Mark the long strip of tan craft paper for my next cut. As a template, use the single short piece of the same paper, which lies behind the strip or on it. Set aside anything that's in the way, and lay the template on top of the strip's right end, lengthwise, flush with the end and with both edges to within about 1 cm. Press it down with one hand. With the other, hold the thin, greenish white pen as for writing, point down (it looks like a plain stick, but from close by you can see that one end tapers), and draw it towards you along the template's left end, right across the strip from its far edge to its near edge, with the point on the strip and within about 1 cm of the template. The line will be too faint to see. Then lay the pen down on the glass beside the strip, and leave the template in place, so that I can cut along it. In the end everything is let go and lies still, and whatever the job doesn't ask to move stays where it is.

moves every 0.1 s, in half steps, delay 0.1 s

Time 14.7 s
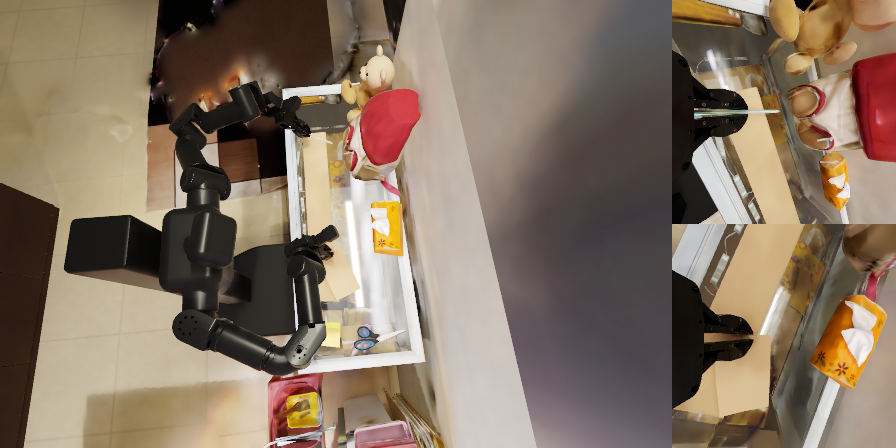C573 R491835322540591511545491411009e472755233 L467823449560579486474502403008e357784426

R482492521e505466530 L501490483505512504493
R487488520498500494492 L500488478505514504493
R487490518 L503488482502510503493
R487492518499504498492 L504488481502512503493
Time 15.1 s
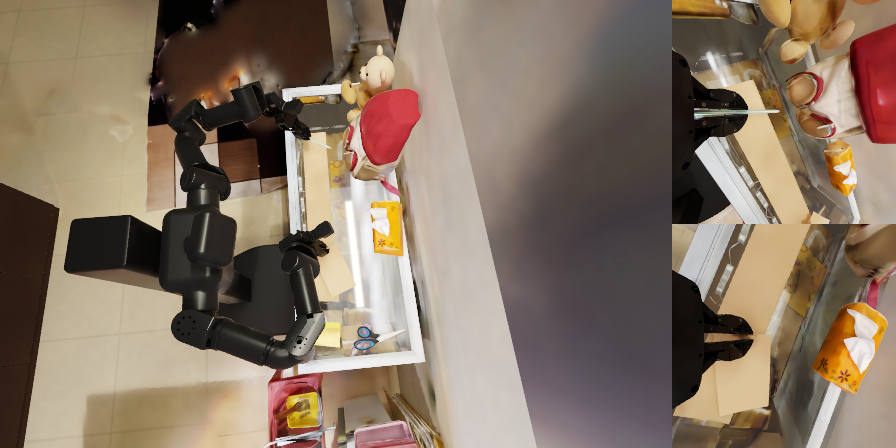C573 R486835325541590510544490411009e473752238 L467822445556581483467503406008e358781428

R489492516499512498492e503474538 L503488475503514505493
R492492517501508497492e502464537 L504490483505512504493
R501488509497514495492 L503490482505512504493
R502490506497526495492 L502488477503514505493
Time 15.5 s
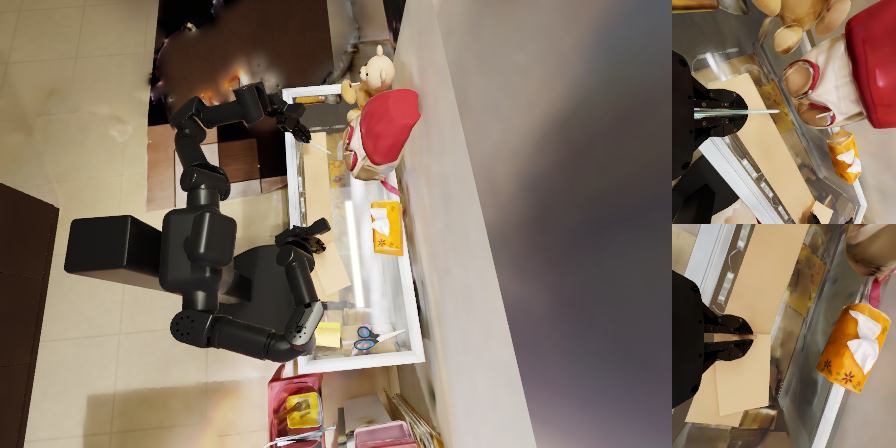C573 R484835326542591504535488407009e474750244 L467821440551583479459503409008e360778430

R500492512500518496492 L503488482502510503493
R498494508499518498492e499472539 L504490483504510502493
R504492502496528498492e497464547 L502490477503514505493
R509488503497518495492 L503490482502512503493
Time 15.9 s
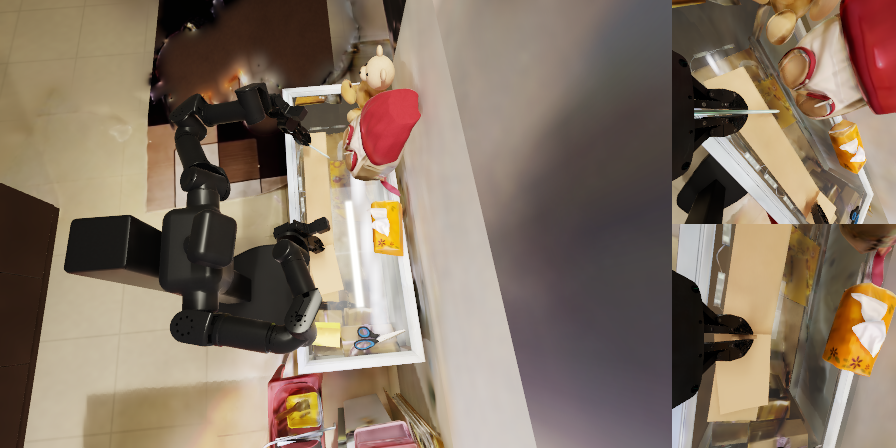C573 R483835327542591496521486403009e474749250 L467820437547585476453502412008e361776431

R509492499500512496492 L504490483504510502493
R509494492500512496492e496478517 L501490480505512504493
R503498493498510497492e496474519 L503488479505512504493
R506494494498506497492 L504490483502512503493
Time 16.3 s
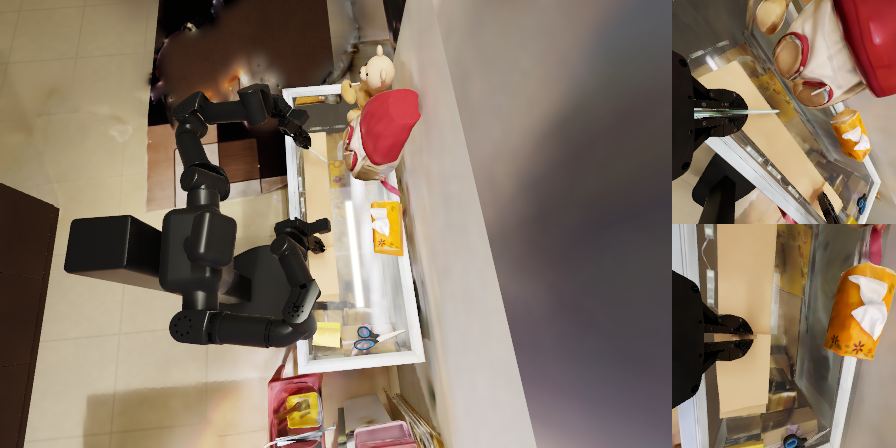C573 R484836325542590490511484402009e474746254 L467819432543587474446502416008e363773432

R506496494 L504490483502510503493
R507496493 L503490486502508503493
R506496494 L503492486504508502493
R504494500e498482504 L503494493503506501493
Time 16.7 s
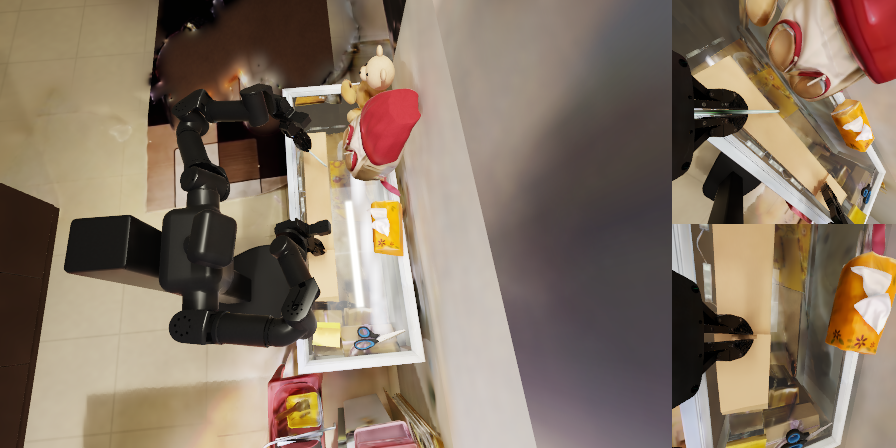C573 R484836323542590487509482402009e474744255 L467818429538588473440501420008e365771433

R506494501e496482505 L502492492501506502493
R507492500 L502492492501506502493
R504494500 L503492491503506501493
R506494498 L503492491503506501493
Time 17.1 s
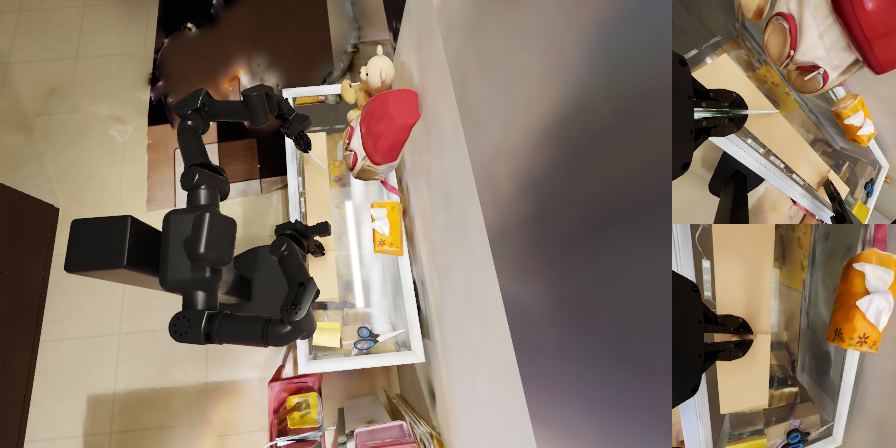C573 R484837322542590487509482402009e473743254 L467818427536589472437500422008e366770434

R506494498 L503492491503506501493
R506494501 L503494493
R506494501 L503494493500504500493
R507492503 L502494496
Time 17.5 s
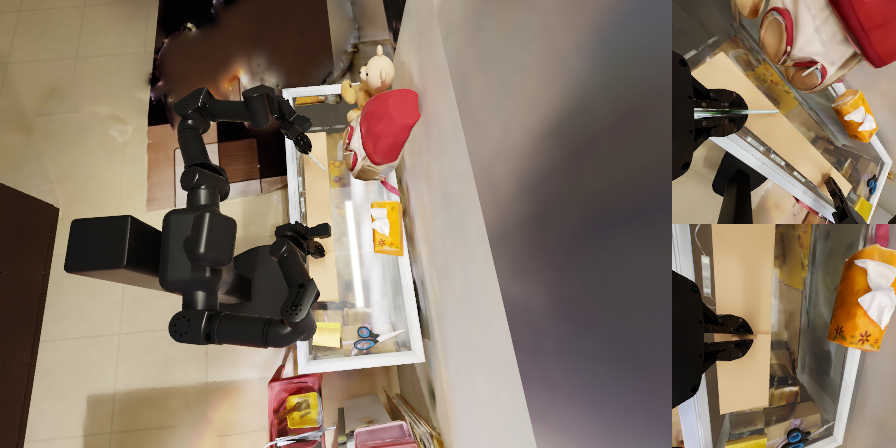C573 R484838320542590488509482402009e474743253 L467818425534589471435500424008e367769434

R507492503 L502494496503504501493
R505492504 L502494496
R506494501 L503492493501504502493
R506494501 L503494493
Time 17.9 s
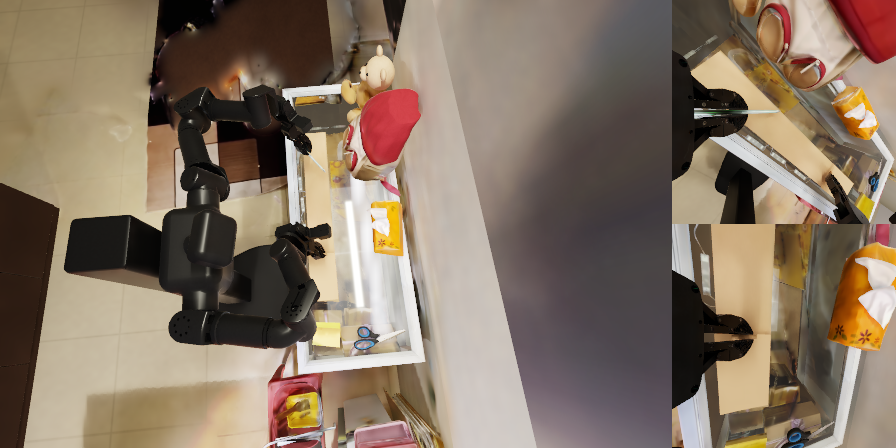C573 R484838320542590487509482402009e474743253 L467817425533590471434500425008e367769435

R506494501 L504494495502504499493
R506494501 L502494496502504499493
R506494501 L501494494501504502493
R504492502 L502494496
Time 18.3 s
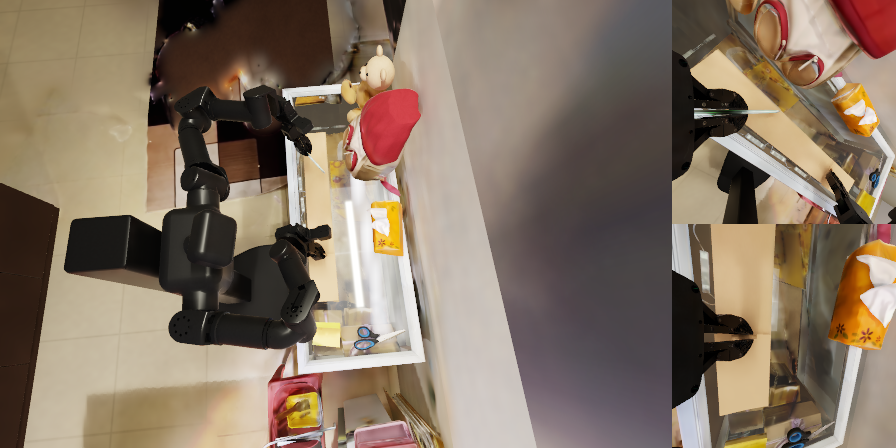C573 R484838319542590487509482402009e474743252 L467817423531590470432499427008e368768435

R505492504 L503494498502504499493
R507494503 L502494496
R506494501 L502494496502504499493
R504492502 L502494496
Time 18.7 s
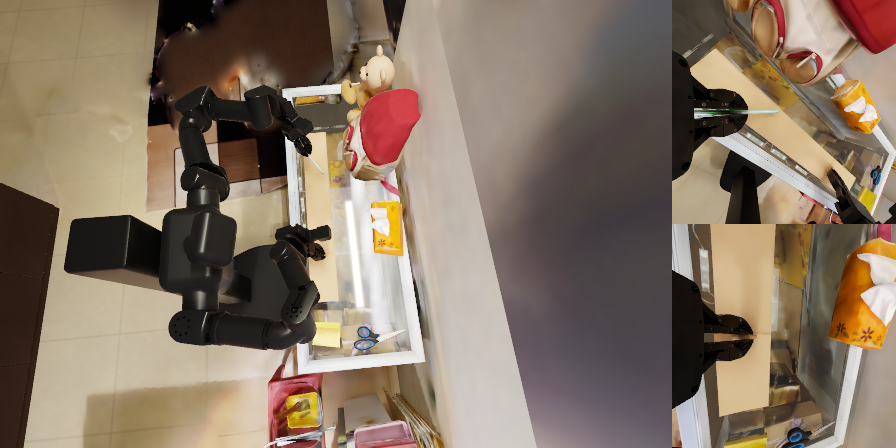C573 R484839319542590488509482402009e474743252 L467817423530590470430500428008e368768435

R505492504e497488507 L503494498
R506492506 L504494500
R506490506 L503496501
R503494505 L503496501
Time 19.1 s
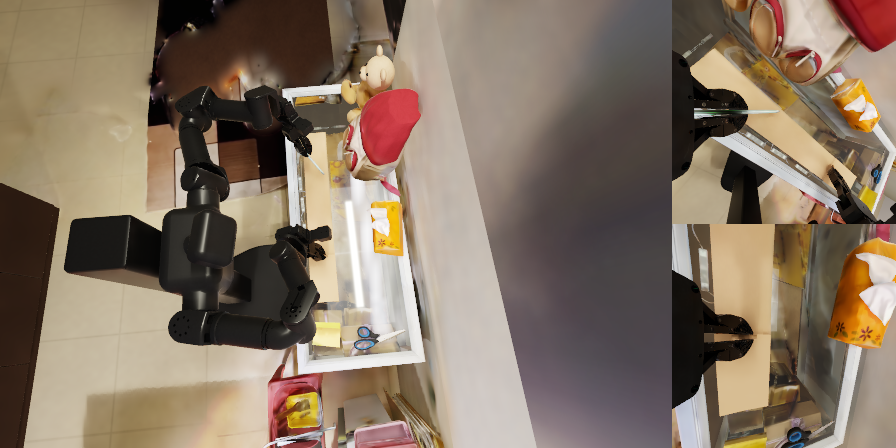C573 R485838318543590488509483402009e473742252 L467817422530591470430500429008e369768435

R502496503
R502496503
R499498503
hold
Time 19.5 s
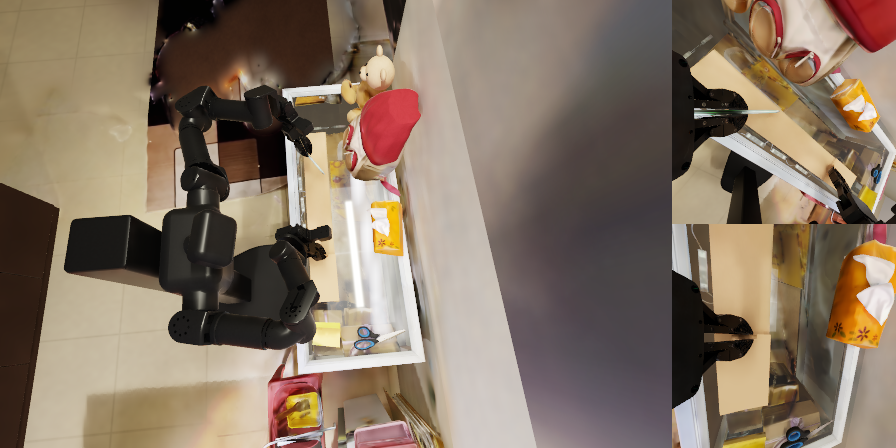C573 R485838319543589488509483402009e473742252 L467816422530591470430500429008e369768435

hold
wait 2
R500500500500502500524
R500500500500502500524
R500500500500500500520
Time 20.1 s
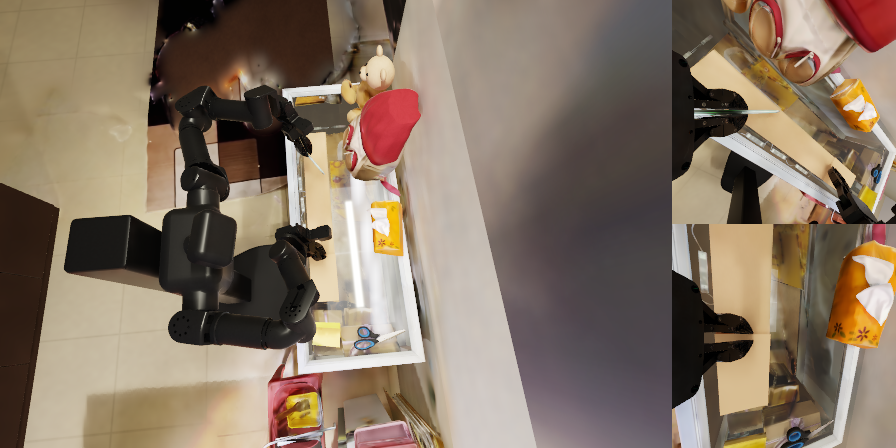C573 R485838319543589488508483402018e473742253 L467816422530591470430500429008e369768435

R501500497500500500508
R502500499
R502500499
hold
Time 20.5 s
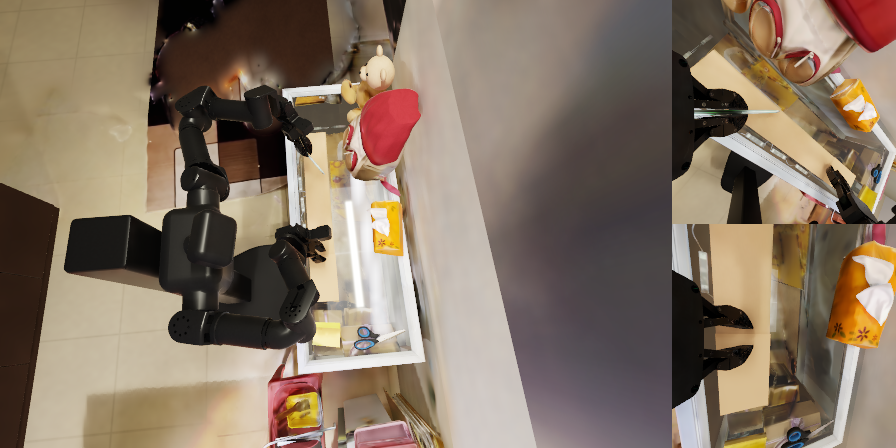C573 R485838319543589488508483402031e473741252 L467816422530591470430500429008e369768435

hold
R500498500
hold
R501490497
R501484497
R501480490506496506500
R500480481511492510500
R504484466518490513500
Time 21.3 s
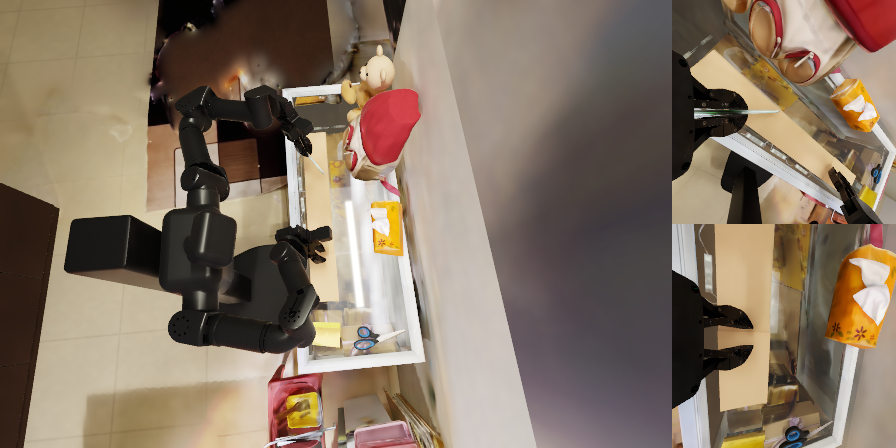C573 R485835318541591491511486402031e473740247 L467816422530591470430500429008e369768435

R502492458522488516500
R504496447524488518500
R504498443525486520500
R505500445525486520500e450528378
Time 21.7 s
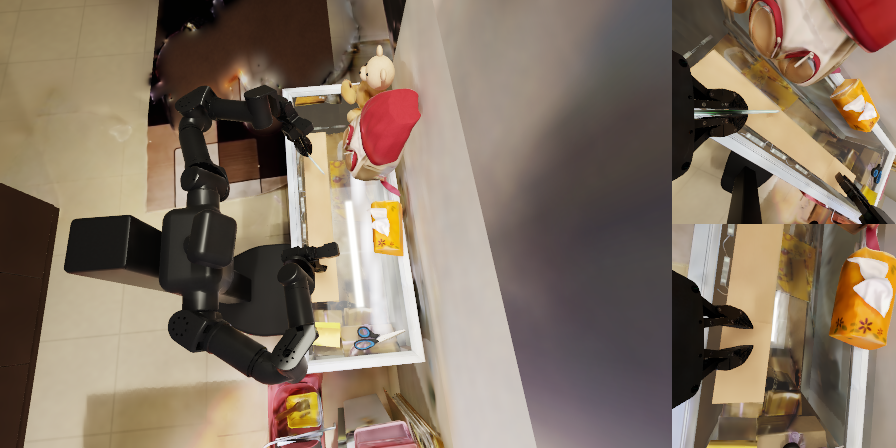C573 R485833309527595513523507403031e467740222 L467816422530591470430500429008e369768435

R507502448522490519500e450534399
R504504469513496513500
R505506475510496508500
R500510478511492510500
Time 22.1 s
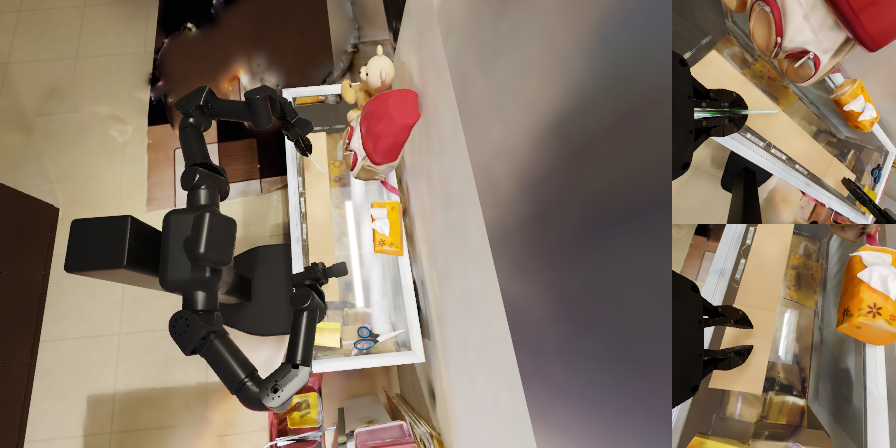C573 R485834301517595526529520407031e459744206 L467816422530591470430500429008e369768435

R504514473507498507500
R503516482505500504500
R498518489
R499518491502500503500
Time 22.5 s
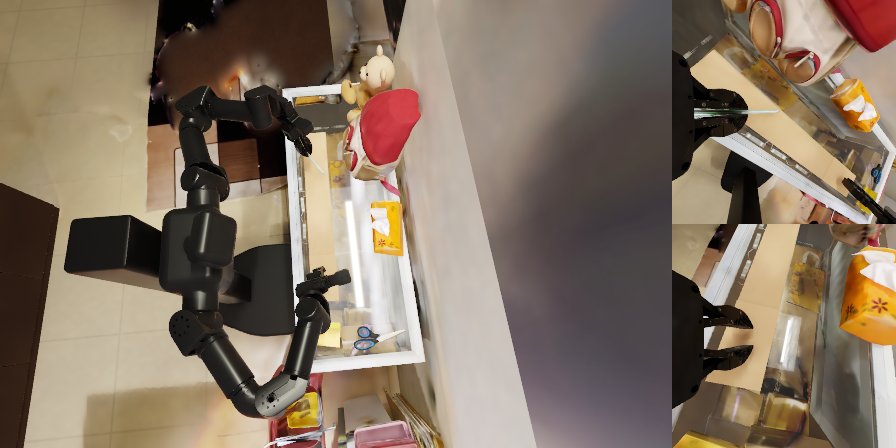C573 R486836298513594530530525408031e457745202 L467816422530591470430500429008e369768435

R497514495
R500514496
R498516497
R498514497
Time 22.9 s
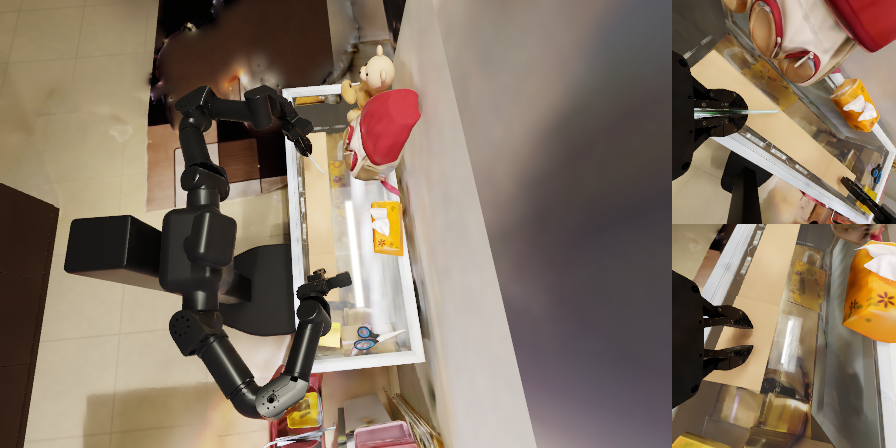C573 R486838297513594531530526408031e456746202 L467816422530591470430500429008e369768435

R499510498
R499508498
R499508498
R499508498
R499508498
R499508498
R499508498
R499506498
R499506498
R499508498
R499508498
R499506498
R499506498
R499508498
R499508498
R499506498 L503498498e506496501
R499506498 L512496490500502500493e516492506
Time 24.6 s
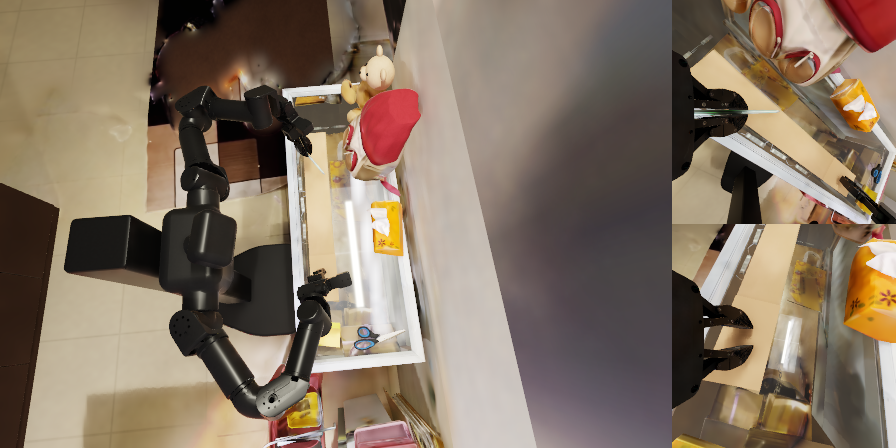C573 R486839297512594531530526408031e456747202 L468816422530591470430500429008e369767435

R499508498 L525490479500506500493e531484508
R499508498 L537486469501508502493e546476513
R499506498 L548486460501510502493e561466513
R499506498 L555484448501514502493e572458513
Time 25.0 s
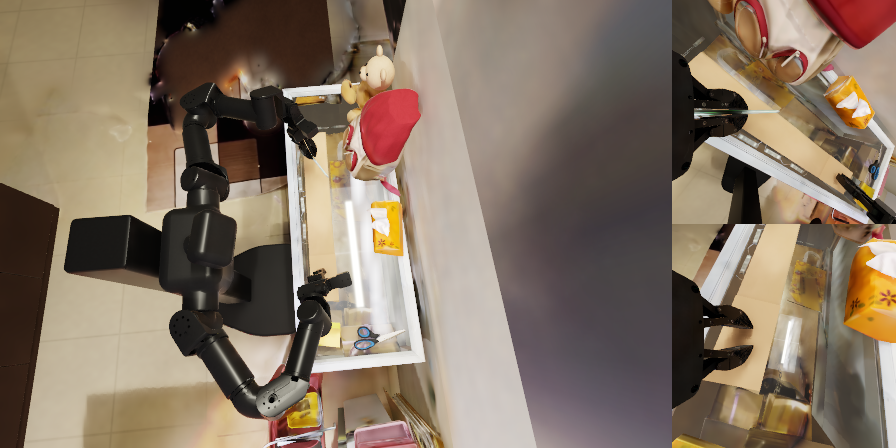C573 R486839297512594531530526408031e456747202 L474814417529591469426501432008e376763437

R499508498 L557482437502514503493e584452508
R499508498 L562476427505516504493e594444502
R499506498 L560476419508518505493e602438492
R499506498 L557478411509518506493e604432481
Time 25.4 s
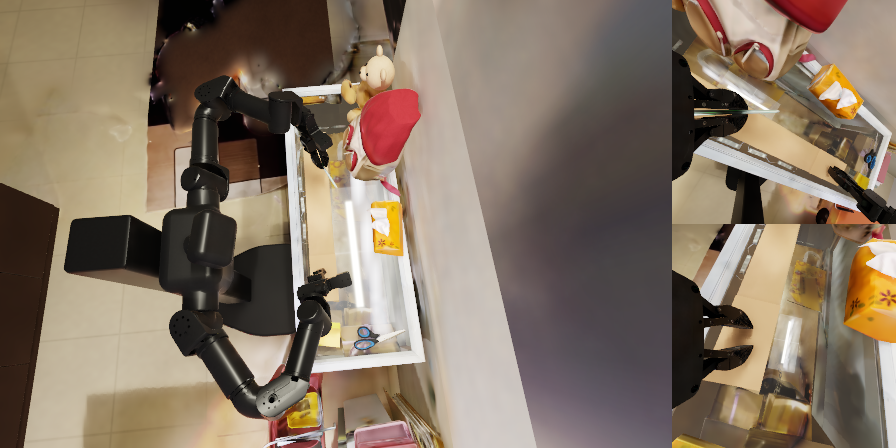C573 R486839297512594531530526408031e456747202 L486810403523592468419500441008e394753438

R499508498 L549482407512516507493e604426469
R499508498 L542486402514516507493e605424456
R499506498 L531490400515516509493e602424444
R499506498 L523492399517516508493e596424431
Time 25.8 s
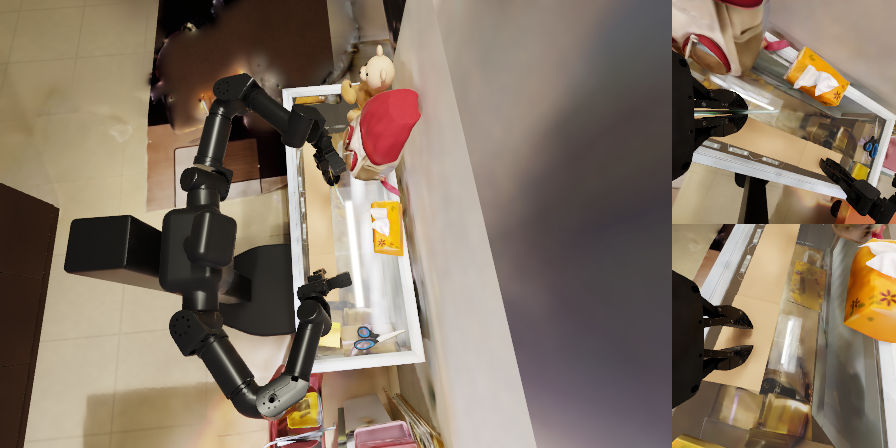C573 R486839297512594531530526408031e456747202 L495806383515595473413501451008e415738431

R499508498 L516496402522514508493e590426418
R499508498 L506500406523514507493e584430408
R499506498 L499504410523512507493e572438401
R499506498 L492508417523510507493e562444396
